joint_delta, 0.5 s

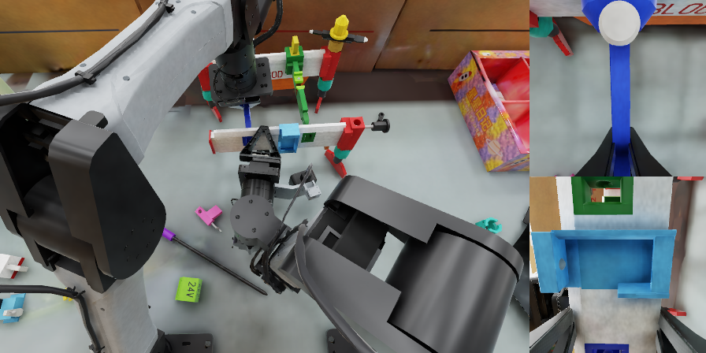R joints 51 113 30 85 58 88, 349 0 139, 99 -14 3, 3 1 -100, 62. L joints -22 121 114 -68 -3 -26, 439 33 148, 27 -5 -96, 8 -99 7, 10. Camera 80 6 553, 43 -1 -90, -3 -100 0

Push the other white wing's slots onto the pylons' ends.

R478511512485485527460 L500500500500500500490
